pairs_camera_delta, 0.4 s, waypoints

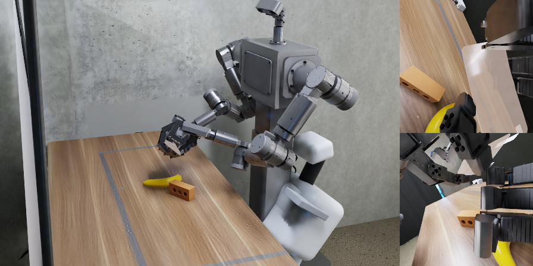R -104 56 1906, 10 36 -93, 55 -80 -25, 0, tips -61 -85 119, -59 -91 115, -31 -91 90, -6 -90 64. L -108 66 1829, -41 89 18, -80 -27 -53, 37, tips -56 85 126, -65 135 125, -35 143 124, -11 105 32. Camera 875, 0 -94 -34

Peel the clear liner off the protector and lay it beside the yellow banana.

R: thumb thumb_x=+0 thumb_y=+0 thumb_z=+0 index index_x=+0 index_y=+0 index_z=+0 middle middle_x=+0 middle_y=-1 middle_z=+3 ring ring_x=+0 ring_y=+0 ring_z=+0 | L: rotation rx=-0.1 ry=+0.1 rz=+0.0 grip=+8 index index_x=+0 index_y=-1 index_z=+0 middle middle_x=-4 middle_y=+9 middle_z=+3 ring ring_x=+0 ring_y=+0 ring_z=+0
